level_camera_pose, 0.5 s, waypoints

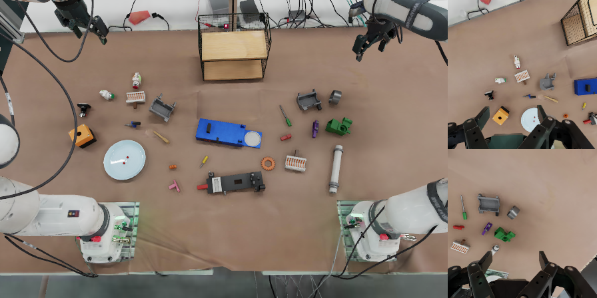R 515 737 614, 20 96 -20, 91 -11 40, 83. L -458 656 627, -5 100 -2, 96 5 -27, 83. Camera 1055, -2 94 33, 100 2 0
R629684404520596480591489540083 L385664407495600498596505473083

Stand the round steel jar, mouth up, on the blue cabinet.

R618730407542589484548493588083
